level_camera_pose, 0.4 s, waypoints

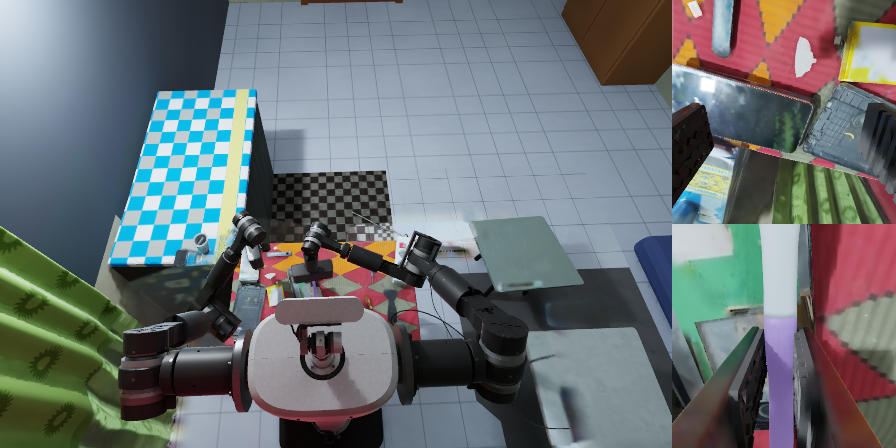R -81 1382 545, 0 100 0, 99 0 17, 12. L -284 1290 602, 0 100 0, 30 0 -95, 69. Camera 1426, 0 86 50, 100 0 0
R480845386500600500599500517012 L429823400500600500530500405069

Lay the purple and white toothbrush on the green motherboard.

R477846386500600500599500517000 L429823400501600500530499405069
